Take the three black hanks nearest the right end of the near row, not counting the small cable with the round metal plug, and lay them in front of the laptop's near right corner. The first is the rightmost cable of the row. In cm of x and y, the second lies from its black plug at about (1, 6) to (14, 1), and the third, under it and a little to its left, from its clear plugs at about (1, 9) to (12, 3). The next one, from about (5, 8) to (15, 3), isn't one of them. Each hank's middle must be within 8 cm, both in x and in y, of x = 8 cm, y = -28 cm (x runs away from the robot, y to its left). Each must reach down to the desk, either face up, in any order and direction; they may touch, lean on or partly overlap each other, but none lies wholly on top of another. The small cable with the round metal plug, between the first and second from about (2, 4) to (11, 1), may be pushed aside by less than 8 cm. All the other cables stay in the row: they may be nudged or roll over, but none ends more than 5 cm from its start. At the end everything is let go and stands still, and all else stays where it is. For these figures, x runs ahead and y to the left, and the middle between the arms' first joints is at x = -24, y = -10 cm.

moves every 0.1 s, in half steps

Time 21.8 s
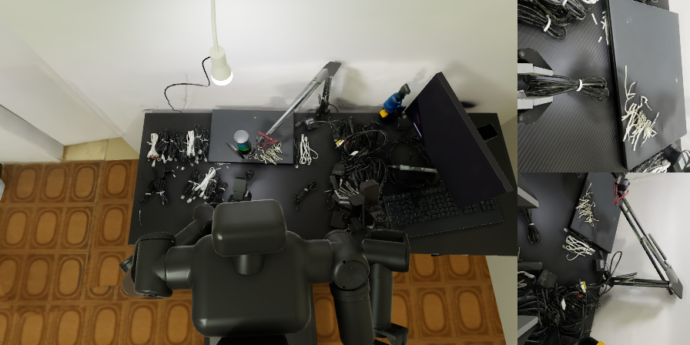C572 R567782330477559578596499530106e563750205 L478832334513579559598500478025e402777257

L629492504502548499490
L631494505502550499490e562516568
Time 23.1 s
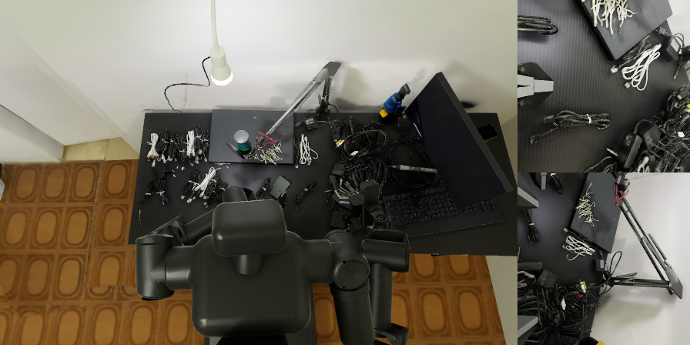C572 R567782330477559578596499530106e563750205 L514832334540579547577499436005e418779276

L470498497502494499540
L446496495502488499540
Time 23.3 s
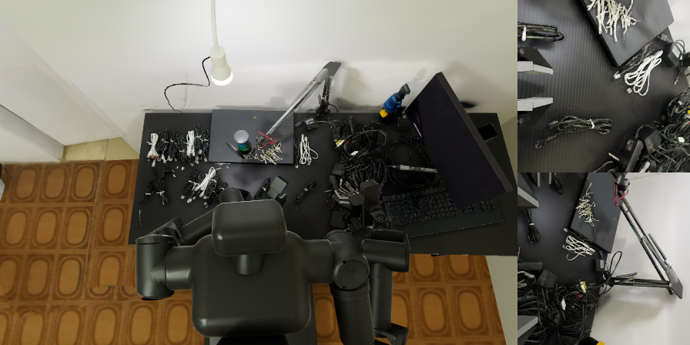C572 R567782330477559578596499530106e563750205 L510831333538578549579499439035e415779274

L430494494503484501525
L422496491502482499512
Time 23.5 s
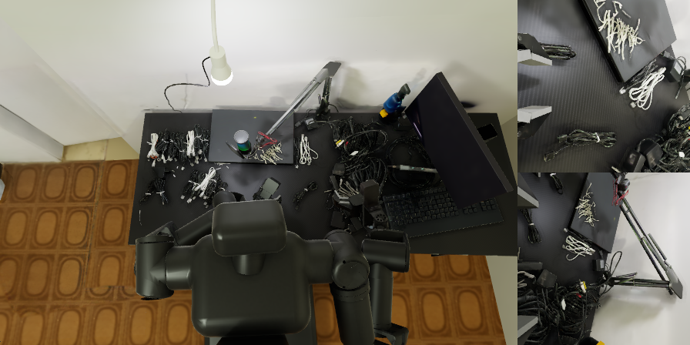C572 R567782330477559578596499530106e563750205 L502831333535578552583500444051e410779270

L421494489504482498500
L437496490502486499500
